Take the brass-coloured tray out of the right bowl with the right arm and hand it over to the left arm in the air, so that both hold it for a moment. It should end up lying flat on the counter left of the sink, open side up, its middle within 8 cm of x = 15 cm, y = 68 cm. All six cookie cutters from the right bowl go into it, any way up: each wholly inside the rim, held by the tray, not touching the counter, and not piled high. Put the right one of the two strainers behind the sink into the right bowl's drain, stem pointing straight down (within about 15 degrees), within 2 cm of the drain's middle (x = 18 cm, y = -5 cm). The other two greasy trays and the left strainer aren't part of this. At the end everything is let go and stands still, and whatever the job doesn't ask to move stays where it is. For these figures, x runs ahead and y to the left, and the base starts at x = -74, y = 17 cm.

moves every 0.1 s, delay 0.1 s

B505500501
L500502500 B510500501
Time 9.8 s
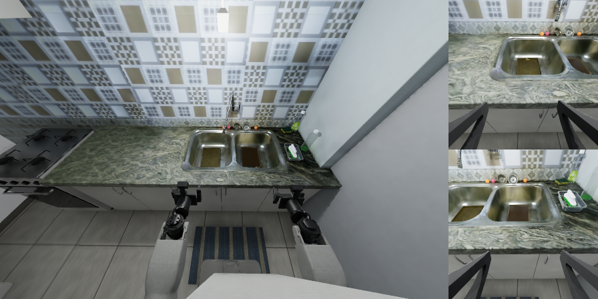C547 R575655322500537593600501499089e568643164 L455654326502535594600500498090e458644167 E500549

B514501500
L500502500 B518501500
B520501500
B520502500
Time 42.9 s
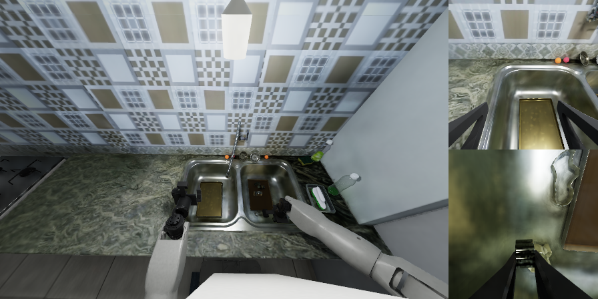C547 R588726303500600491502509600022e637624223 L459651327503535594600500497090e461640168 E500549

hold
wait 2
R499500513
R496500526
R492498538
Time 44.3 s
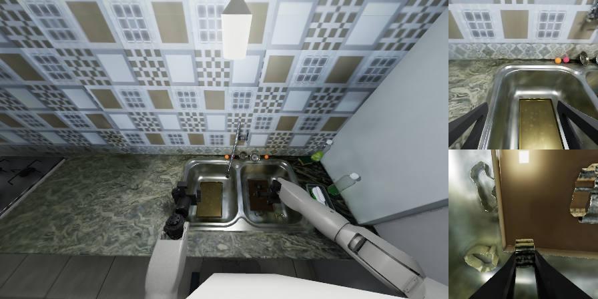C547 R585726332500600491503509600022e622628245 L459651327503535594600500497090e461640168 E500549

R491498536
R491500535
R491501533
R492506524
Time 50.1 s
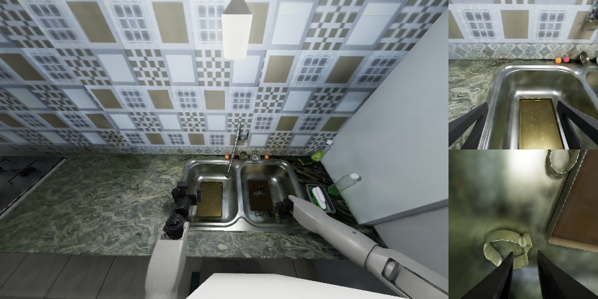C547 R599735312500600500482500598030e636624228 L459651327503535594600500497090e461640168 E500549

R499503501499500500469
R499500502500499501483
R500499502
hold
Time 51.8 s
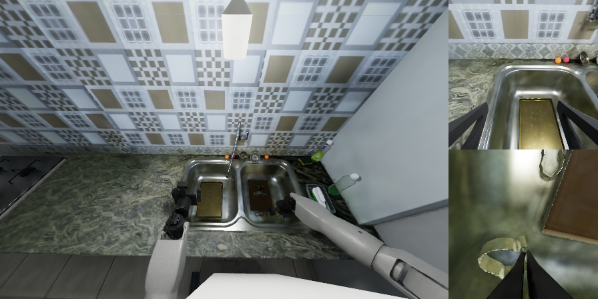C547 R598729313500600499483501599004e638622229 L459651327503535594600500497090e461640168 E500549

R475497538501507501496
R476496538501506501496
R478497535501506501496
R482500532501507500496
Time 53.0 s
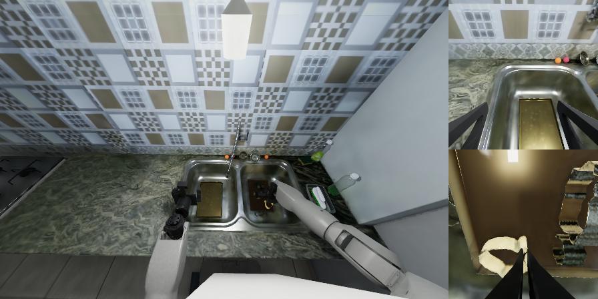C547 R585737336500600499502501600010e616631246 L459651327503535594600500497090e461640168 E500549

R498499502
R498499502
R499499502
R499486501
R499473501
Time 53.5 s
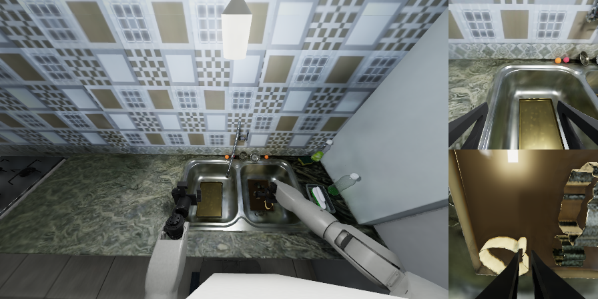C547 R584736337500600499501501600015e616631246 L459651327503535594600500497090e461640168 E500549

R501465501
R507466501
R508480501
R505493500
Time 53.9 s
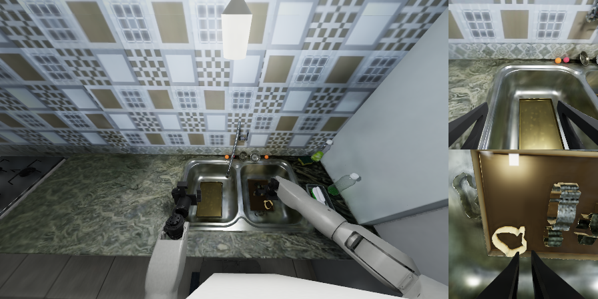C547 R582724337499600500500500600015e622629245 L459651327503535594600500497090e461640168 E500549

R502501499
hold
hold
R494502488500499500505
R487504478500498500505
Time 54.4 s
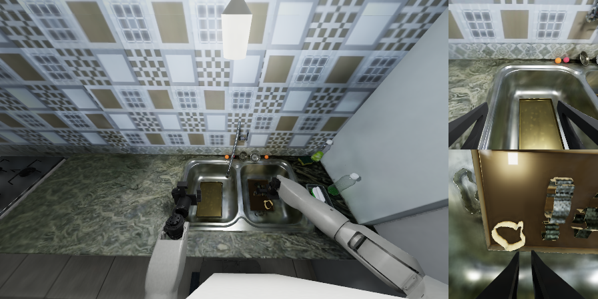C547 R583722338499600500500500600016e623628245 L459651327503535594600500497090e461640168 E500549

R483506471500497500500
R483508468499497499500
R485507469499497499500
R486505472
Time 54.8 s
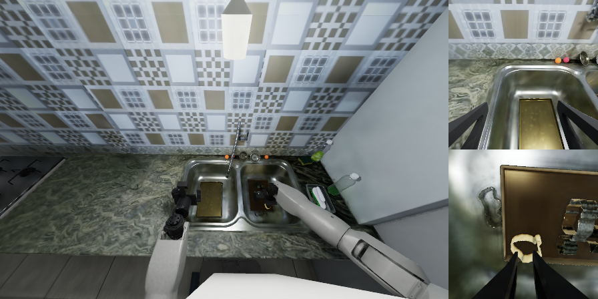C547 R576724328499600500497500600019e624629240 L459651327503535594600500497090e461640168 E500549

R486505472500497500500
R486506472500497500500
R492505480
R494505484
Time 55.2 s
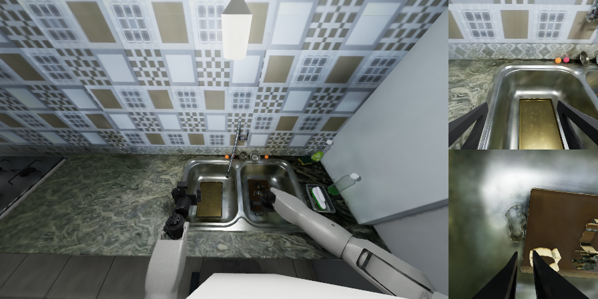C547 R570726318499600499494500600019e625630235 L459651327503535594600500497090e461640168 E500549

R494505487500499499500
R493505487500498499500
R495503491
R498506494
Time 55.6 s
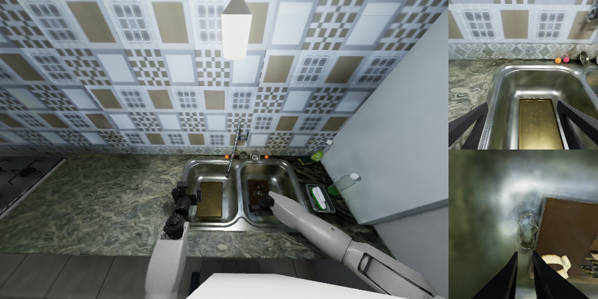C547 R567727314500600499492501600019e625631233 L459651327503535594600500497090e461640168 E500549

R500508497
R499509498
R498510496
R499510496
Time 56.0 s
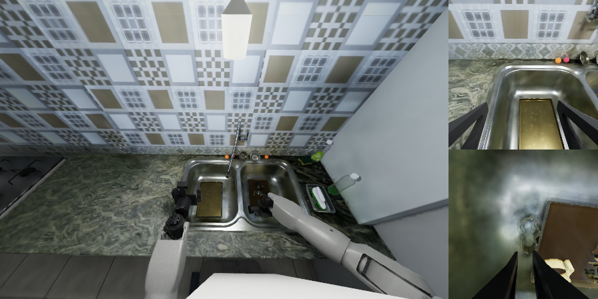C547 R567729313500600500493500600019e624632232 L459651327503535594600500497090e461640168 E500549

R499510496
R499508497
R499505497
R499502498
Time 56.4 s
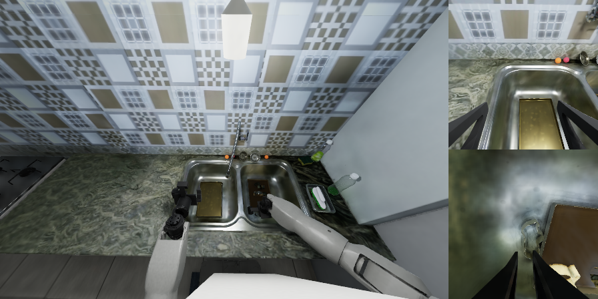C547 R567732312500600500493500600019e623633232 L459651327503535594600500497090e461640168 E500549

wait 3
R500508498
R500515497
R500519496
R499518496
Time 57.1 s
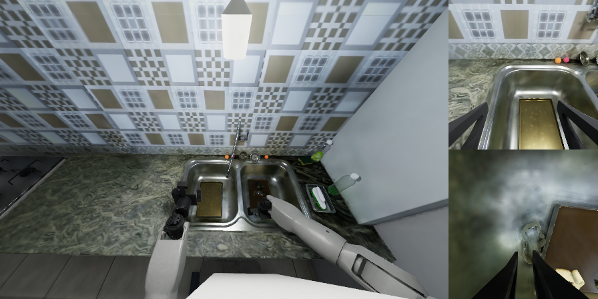C547 R567735312500600500493500600019e622633231 L459651327503535594600500497090e461640168 E500549

R499510498500501501481
R499503500500501501481
R500501499500500500492
hold
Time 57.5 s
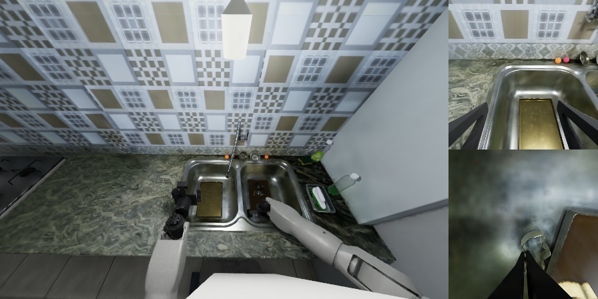C547 R566739311500600500492500600003e620635231 L459651327503535594600500497090e461640168 E500549

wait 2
R501491501
R501482501
R501477501
R504478501
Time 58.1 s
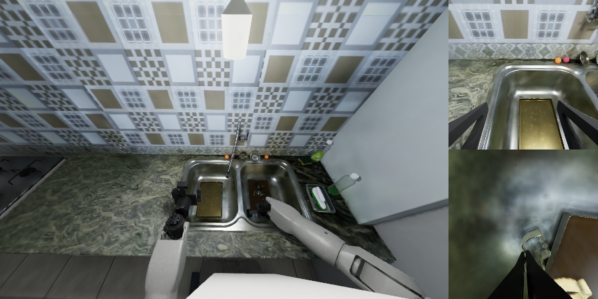C547 R565736310499600500491500600003e621634231 L459651327503535594600500497090e461640168 E500549

R504486501
R503494502
R502499502
R501499502
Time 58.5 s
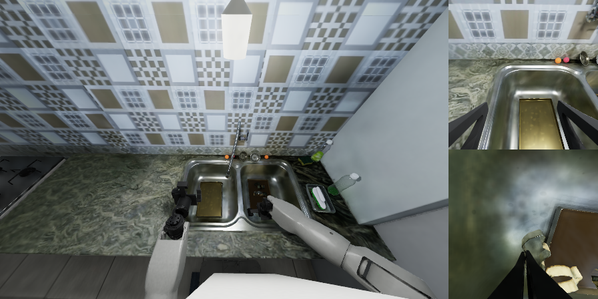C547 R566731310499600500491500600003e624632230 L459651327503535594600500497090e461640168 E500549

hold
hold
R498500513
R496500525
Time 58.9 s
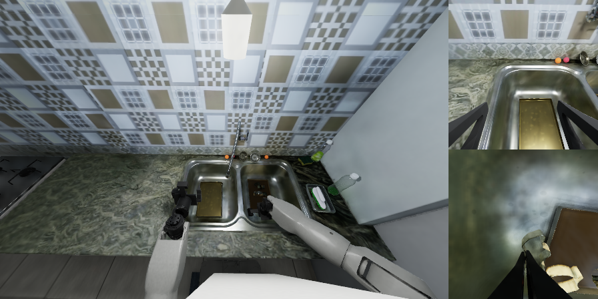C547 R566731310500600500492500600003e623632231 L459651327503535594600500497090e461640168 E500549

R493499535
R490497537
R491500532
R492502529
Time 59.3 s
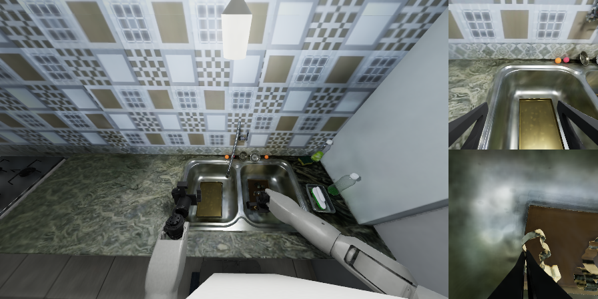C547 R565731322500600500493500600003e618633238 L459651327503535594600500497090e461640168 E500549

R495508520
R496512512
R497516505
R497519501
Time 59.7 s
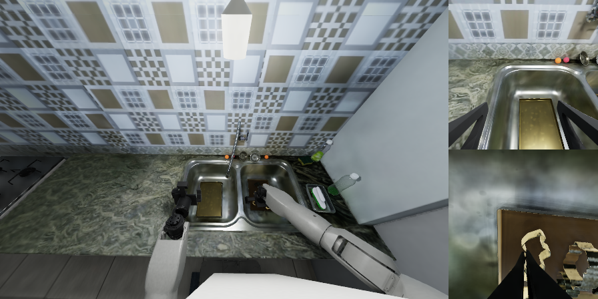C547 R564734330500600500493500600003e613634244 L459651327503535594600500497090e461640168 E500549

R498513500500500500514
R497505500500499500513
R498501500500499500511
hold
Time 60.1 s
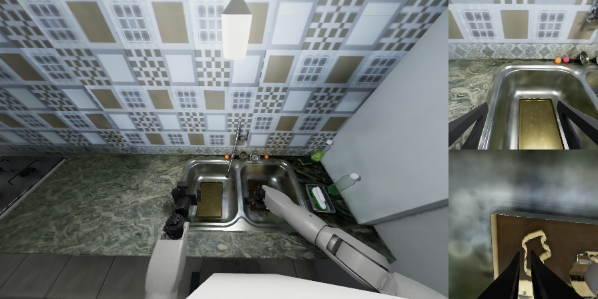C547 R565739329500600500494500600014e610635244 L459651327503535594600500497090e461640168 E500549

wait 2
R499484500
R499468500
R501459501
R507459502
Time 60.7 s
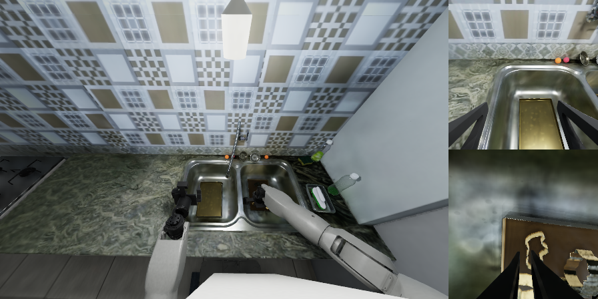C547 R562731328499600499491501600014e613634244 L459651327503535594600500497090e461640168 E500549

R507475503
R506490504
R502499502
hold
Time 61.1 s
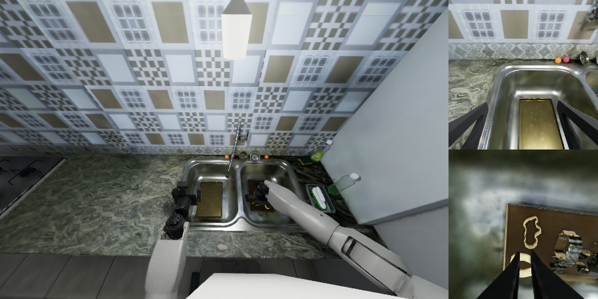C547 R564722329500600500491500600014e619631243 L459651327503535594600500497090e461640168 E500549

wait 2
R505500504502508502511
R510501506503516504511
R513502505503520505507
R514505501503519505500
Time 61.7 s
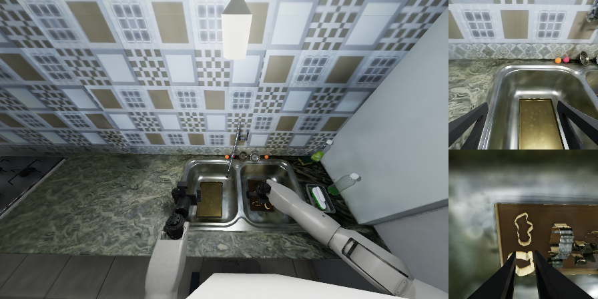C547 R566721333497600504506496600024e618632241 L459651327503535594600500497090e461640168 E500549

R512505500503519505500
R511505500503519505500
R509505501503519505500
R509505501503519505500
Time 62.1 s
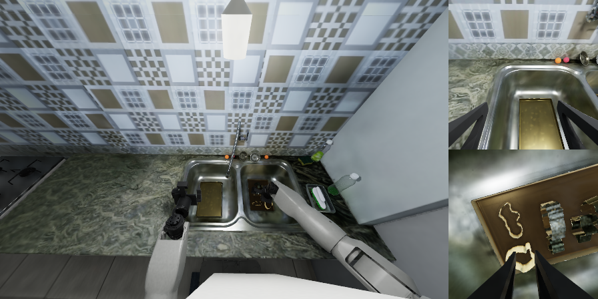C547 R573722335493599512534491594024e617635234 L459651327503535594600500497090e461640168 E500549

R509505501503519506500
R508504502503518506500e477515477
R508505501503518506500e473516477
R505506500503519506500
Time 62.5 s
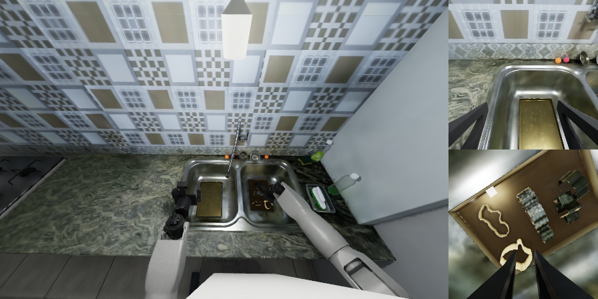C547 R579722339491597521558488580024e611639227 L459651327503535594600500497090e461640168 E500549

R504507499503519506500
R505507501503519506500
R507506503503519506500
R507505504504519506500
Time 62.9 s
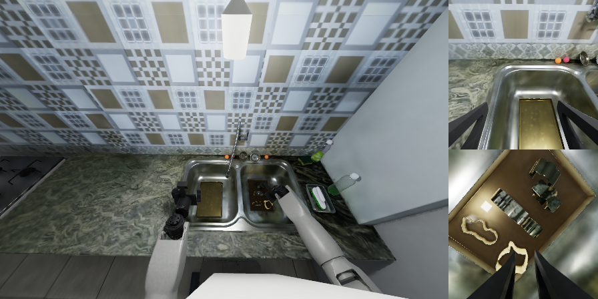C547 R583723341491595530578488561024e600644221 L459651327503535594600500497090e461640168 E500549

R507505504504519506500e459511490
R505507502503519506500e456510493
R502509502503519506500
R502509504503519507500
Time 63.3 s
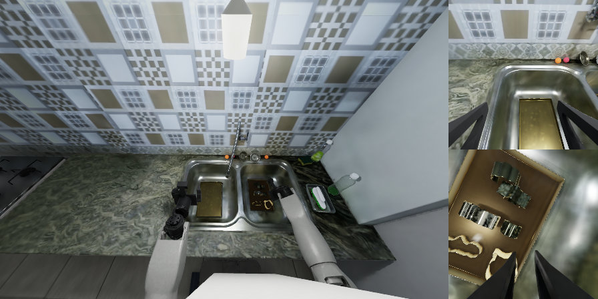C547 R590723345495592539593490536024e587648219 L459651327503535594600500497090e461640168 E500549

R502508504503517507500
R504507504503514505500
R501506504503511504500
R500504503502507503500e481500504
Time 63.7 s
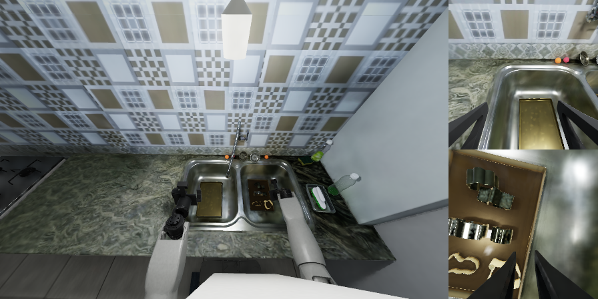C547 R592727345498591542599495514024e574649219 L459651327503535594600500497090e461640168 E500549

R499502505502506503500e483500505
R501501506503507502500
R503502506503508502500
R502503505502508503500
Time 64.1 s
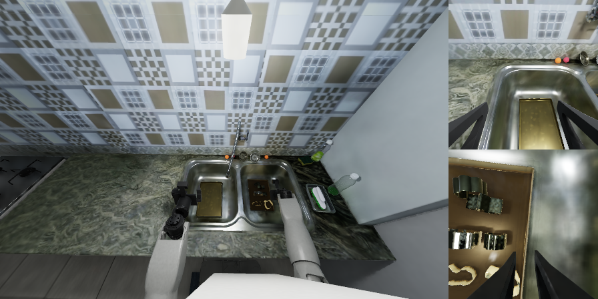C547 R594728346501589545600497504024e568649221 L459651327503535594600500497090e461640168 E500549

R501502505502507503500
R499499505502503502500
R498499503
hold
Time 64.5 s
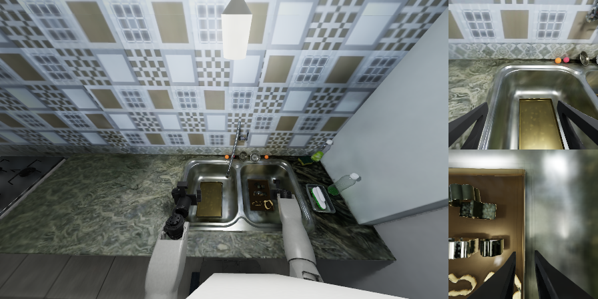C547 R595729347502589546600500496024e564648223 L459651327503535594600500497090e461640168 E500549

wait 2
R500508507
R499515511500501500500
R499513512
R501509512
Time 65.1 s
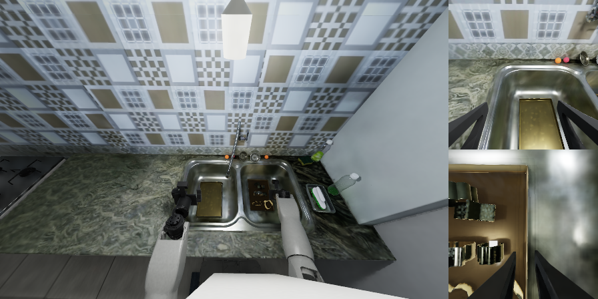C547 R594733349502589546600500496024e564648226 L459651327503535594600500497090e461640168 E500549

R500508509
R501507508e509499508
R501506504e509500504
R505505503
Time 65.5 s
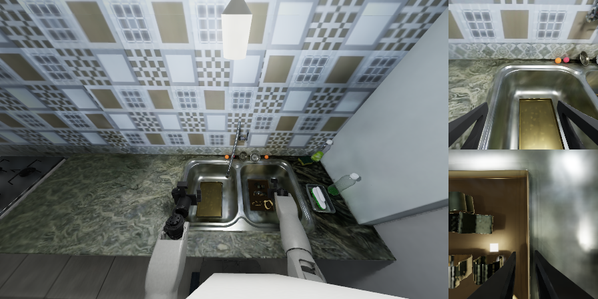C547 R593736352501588547600501495024e565647230 L459651327503535594600500497090e461640168 E500549

R505505504
R503505506
R503505506
R503503505
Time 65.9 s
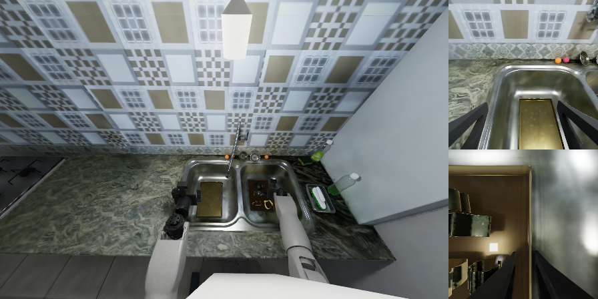C547 R593739353501589546600501496024e567647232 L459651327503535594600500497090e461640168 E500549

R503501502500501500476
R503500501500501500476e507501499
R503500501500500500488e507501499
R503500500
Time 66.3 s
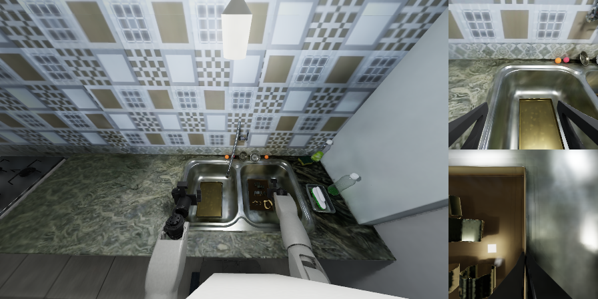C547 R595739354502588547600500495002e568647233 L459651327503535594600500497090e461640168 E500549

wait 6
R500499500
R500497500
R500494500
R500490500501498500498
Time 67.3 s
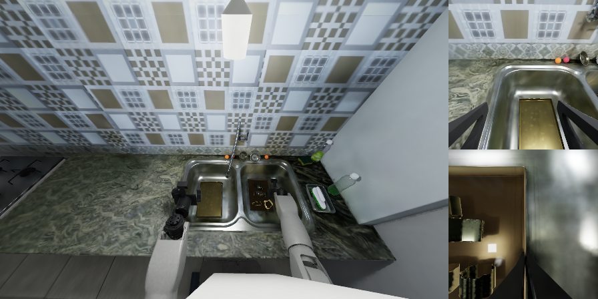C547 R595739354502589546600500495002e569647233 L459651327503535594600500497090e460640168 E500549

R500482502501495500498 L505501499499503501460e487500499
R502477502501493500498 L509502498498505502460e482499499
R505469505502491499498 L518504497497511505460
R507465504502489499498 L526505496496515506472
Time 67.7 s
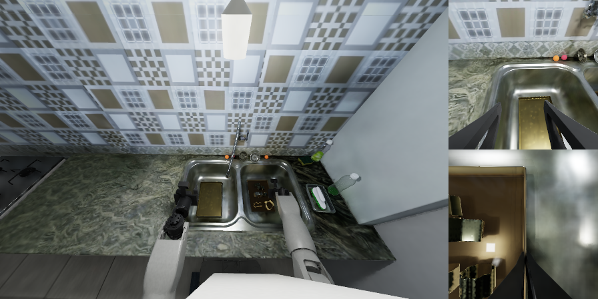C547 R594734352498589545600501502002e572647229 L461652326506537593600502493047e456640168 E500549

R507462503501487499498e537500488 L531505495495518507487
R507460503501485499498 L528504495495518508500
R507458504501485499498 L528502497496518508500
R507457505501486499498 L527502498496518508500
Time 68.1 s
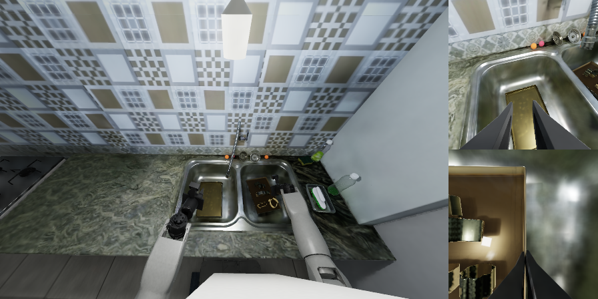C547 R593721352489589544598501522002e584647224 L473655323524545586595508469026e443640170 E500549

R506470505502491499498 L516501500498512505500
R504469506502491499498 L516501499498511505500
R495466505500488500498 L524504497496514506500
R494470506501490501498 L521503497497512505500
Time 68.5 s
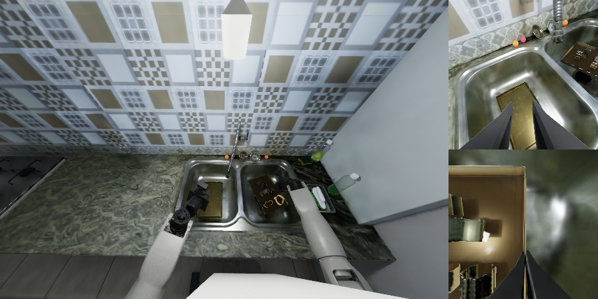C547 R594710353483589542593501536002e596645223 L482656322537551578586513451026e432639176 E500549

R501468510502491499498e517494507 L516500501498512506500
R498467508502488499498e520493508 L521503499497514507500
R486467506501485500498 L529506496495518508500
R485469507502484500498 L527503500496518508500
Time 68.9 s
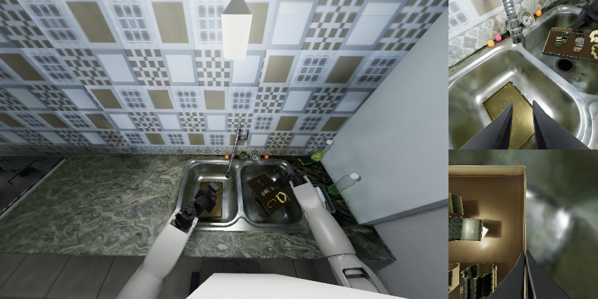C547 R591700354476589538586501550002e604642225 L493658319548558566573516433026e423639186 E500549

R482476506502483500498 L525503501496518508500
R481482504502483500498 L525503501496518508500
R479486504502484499498 L526503501497518508500
R476488503502483500498 L526502502497518508500
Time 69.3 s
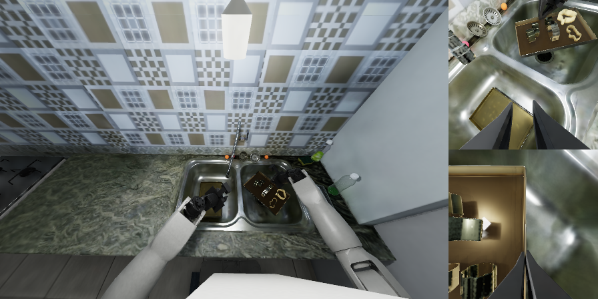C547 R583694354468589532572501569002e612639229 L506660316557568547551516415026e414638203 E500549

R474489502501483500498 L526503502497517508500
R475490502501483500498e501496516 L527503503496518508500
R476490503501484500498e499496516 L530504503496519508500
R475491503501484501498 L531505503496519508500e509496556
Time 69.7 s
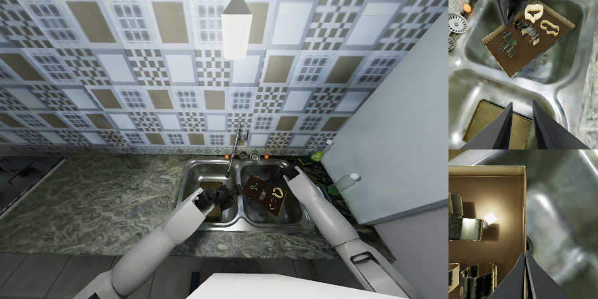C547 R573692353461589524554501584002e615636234 L517662314559575529528514405026e412636221 E500549

R475491503501484501498 L533507504496520509500e515496558
R478492503501486500498 L535508505496521509500e520496559
R484493503501490500498 L538507505496520508500e524495557
R490492504501493500498 L535507506497518507500e525495551
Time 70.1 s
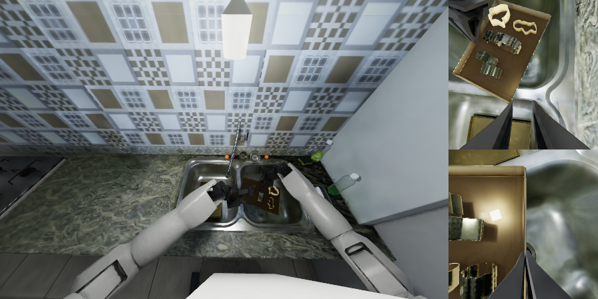C547 R563692352457589515535501594002e614635240 L528667312555583509503509400026e415635238 E500549

R493493504501495501498 L527505508498514505500e523496540
R495495503501497501498 L521502508499510503500
R497496502 L516503505499508502500
R497496501500498500498 L512504504499506503500
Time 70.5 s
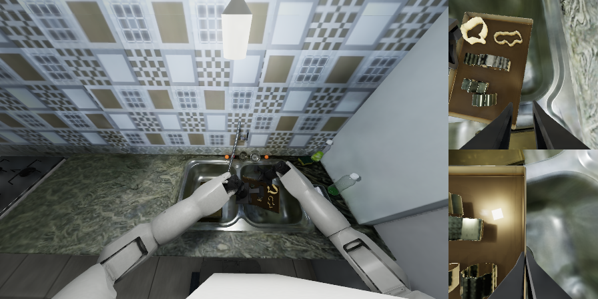C547 R561691353456589514530500595002e614634242 L538669313551586496484505401026e424633252 E500549

R497496501 L510504501498505503500
R498495502 L510501503499504501500
R498495502 L508501503500504501500e511502505
R498496502 L507503501499504501500
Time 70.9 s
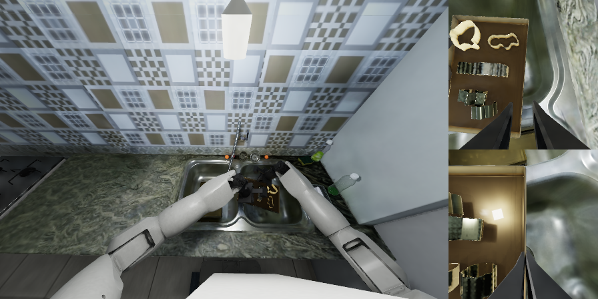C547 R560691353456589512528501596002e614634242 L541671314547588491478502403026e427633256 E500549

R498496502 L509503499499504501500
R499497502 L509502499499504501500
R500498501 L505500501
L502499502
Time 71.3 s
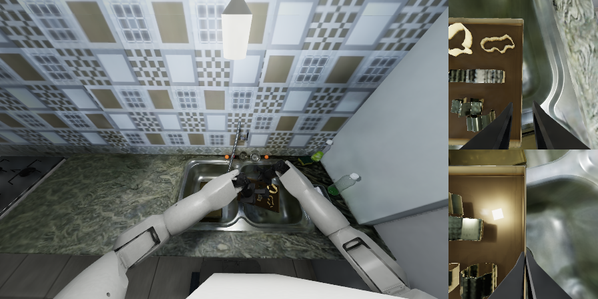C547 R560690353456589513528500596002e614634243 L544672313545588488473501404026e430633258 E500549

L500500501
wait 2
L505511499
L511521497
L515526494
